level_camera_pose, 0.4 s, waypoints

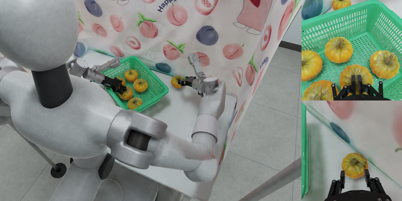R 175 857 779, -33 59 74, 92 2 39, 41. L -143 884 741, 76 65 9, 18 -7 -98, 5. Camera 960, 0 80 60, 100 0 0
R544714445467559574592502539041 L464721435576565509518493402005

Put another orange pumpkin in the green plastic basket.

R541718449472560575594502534042 L464718435576565510518494402044
